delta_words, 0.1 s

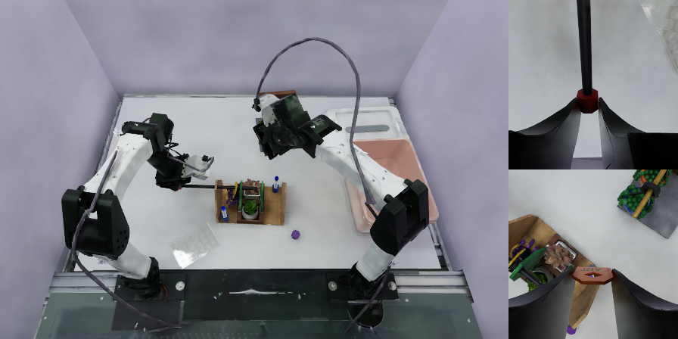R 50 739 526, -40 74 54, 79 -2 61, 41. L -232 824 445, 35 94 -2, -4 -1 -100, 22. Camera 948, 0 86 52, 100 0 0

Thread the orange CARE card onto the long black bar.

R left 5 down 7 near 53 ccw 26 close 41 L right 0 tipaway 0 close 22
